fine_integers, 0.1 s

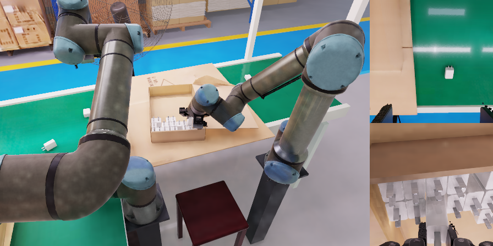R 303 5 121, 59 -2 -81, 25 95 16, 22. L 372 377 417, 47 2 -88, -1 100 2, 88. Camera -547 330 906, 70 -24 -67, -32 -95 1
30272,521,12113,3892,24848,1014,2198,37250,37665,41658,-108,26478,305,8758

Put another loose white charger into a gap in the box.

30419,1163,11360,3412,25366,-380,9,37251,37664,41657,-108,26478,305,8760
